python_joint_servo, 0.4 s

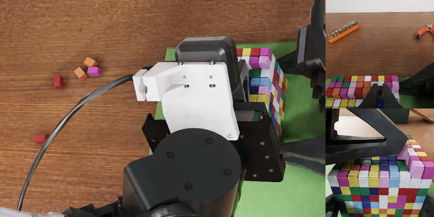R joints 15 135 48 58 -74 -28, 326 10 28, -2 99 -14, 100 2 0, 81. L joints -52 107 30 50 -49 -21, 334 35 83, 95 1 -31, 1 -100 -1, 6. Camera 25 -203 698, 37 41 -83, 18 -91 -37
right.servo_j([0.269, 2.353, 0.835, 1.010, -1.292, -0.496])
right.gripper.move(0.081)
left.servo_j([-0.907, 1.871, 0.527, 0.871, -0.860, -0.362])
left.gripper.move(0.006)

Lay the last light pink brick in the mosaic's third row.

right.gripper.move(0.078)
left.servo_j([-0.903, 1.876, 0.528, 0.879, -0.852, -0.355])
left.gripper.move(0.003)
